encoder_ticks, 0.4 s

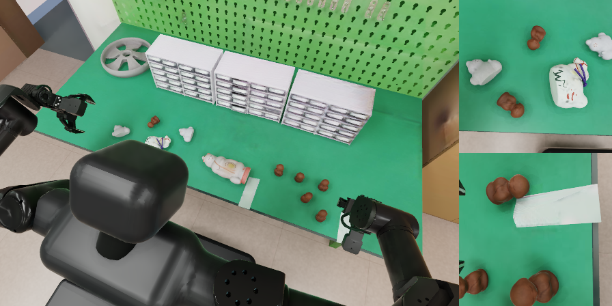R joints -79 -83 103 -94 81 -37 12, 446 -498 113, 48 -1 -88, 0 100 -1, 61. L joints 54 64 54 -109 -3 0 -72, 349 514 229, 35 -20 -91, -94 -9 -34, 107. Camera -16 -218 1040, 46 20 -87, 39 -92 0
1154,1102,3219,984,2972,1627,2184,61,2658,2780,2665,804,2012,2047,1226,107

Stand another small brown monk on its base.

1197,1166,3236,1174,3074,1629,1998,62,2658,2780,2665,804,2012,2047,1226,107
